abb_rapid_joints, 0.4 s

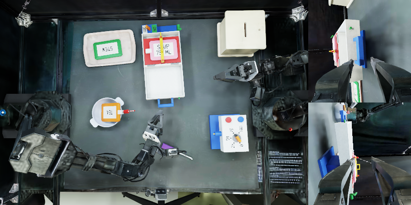R joints -76 16 65 -90 -90 -81, 131 -208 138, -24 97 -1, 0 1 100, 26. L joints -26 34 11 76 76 -54, 1 -1 95, 85 -41 -34, -38 -2 -93, 27. Camera -9 5 871, 7 2 -100, -1 -100 -2
T_ROB_R: MoveAbsJ [-76.3,16.2,65.1,-89.7,-90.0,-81.1], vmax, fine, tool0;
T_ROB_R: g_MoveTo 25.7;
T_ROB_L: MoveAbsJ [-26.1,34.1,10.7,75.6,75.6,-54.0], vmax, fine, tool0;
T_ROB_L: g_MoveTo 27.3;

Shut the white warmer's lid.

T_ROB_R: g_MoveTo 26.3;
T_ROB_L: MoveAbsJ [-22.4,35.7,9.4,77.8,73.3,-53.9], vmax, fine, tool0;
T_ROB_L: g_MoveTo 26.5;
